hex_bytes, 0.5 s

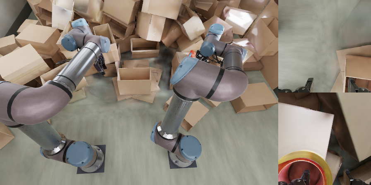R 430 832 730, 0 100 0, 23 0 -97, 60. L -239 747 621, 26 93 -27, -1 28 96, 60. Camera 1119, -1 86 52, 100 1 0

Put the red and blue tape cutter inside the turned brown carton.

8018007B68028017ECC4F800800800800800800508
